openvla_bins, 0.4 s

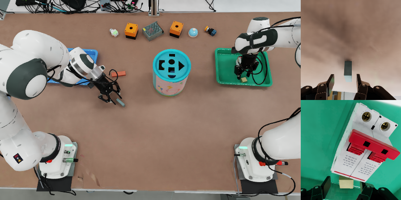R 577 -144 1114, 13 71 70, 96 -25 8, 61. L -196 2 1061, 57 71 42, 67 -69 26, 48. Camera 1024, -2 -36 -93

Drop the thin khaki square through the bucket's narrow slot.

128 128 128 128 128 130 62 129 130 129 128 128 128 134
